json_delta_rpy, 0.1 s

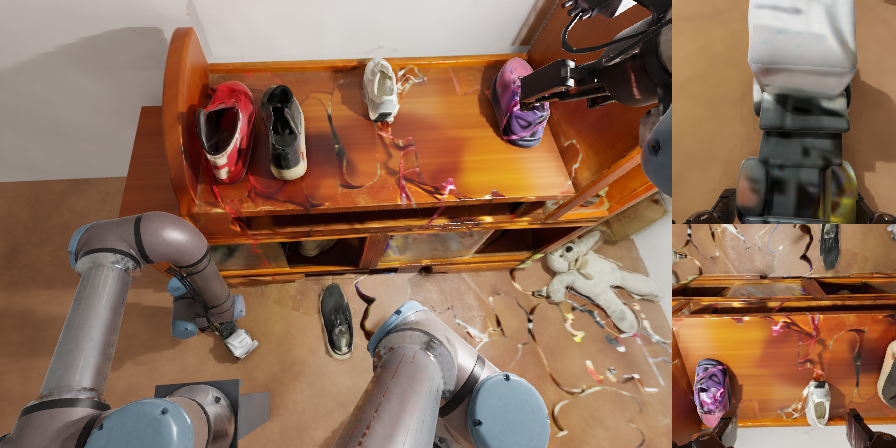R 378 -319 1081, 48 0 -88, 2 100 1, 87. L 303 390 28, -23 -21 -95, -67 74 0, 87. Camera 66 -3 1420, 41 -5 -91, -7 -100 2

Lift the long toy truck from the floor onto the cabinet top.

{}
